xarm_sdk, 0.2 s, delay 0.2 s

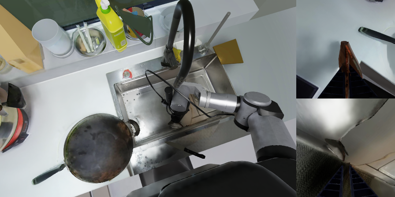R 227 -183 69, -26 -4 -96, 55 -83 -12, 15. L -23 593 322, 58 16 -80, 56 -79 25, 9. Camera 217 22 937, 21 -7 -97, -32 -95 0
right.set_servo_cartesian([227.4, -182.9, 69.2, -173.1, 13.6, 35.0])
right.set_gripper_position(126)
left.set_servo_cartesian([-22.6, 592.6, 321.9, 162.9, -33.6, 44.8])
left.set_gripper_position(74)

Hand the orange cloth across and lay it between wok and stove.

right.set_servo_cartesian([223.9, -168.5, 45.9, -176.9, 16.0, 34.1])
right.set_gripper_position(121)
left.set_servo_cartesian([-54.7, 625.5, 281.3, 157.0, -29.0, 51.7])
left.set_gripper_position(0)
